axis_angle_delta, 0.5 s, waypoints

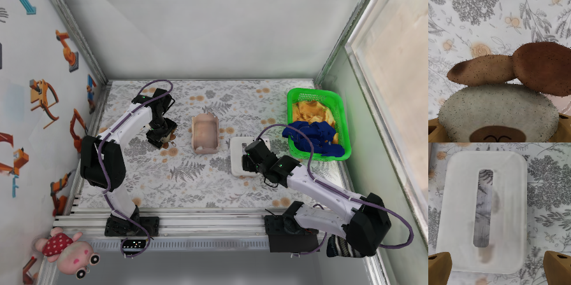R 227 -176 114, 58 6 -81, 5 -100 -4, 71. L 328 189 117, 7 -6 -100, 83 -55 9, 66. Camera -164 -1 952, 49 -1 -87, -1 -100 1

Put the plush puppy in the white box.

right position: -0.6 -1.4 -1.6; rotation: -0.70 0.40 -0.59 4.5; gripper: 7.0
left position: 2.7 -7.1 0.7; rotation: 0.06 -0.17 0.98 8.9; gripper: 2.5
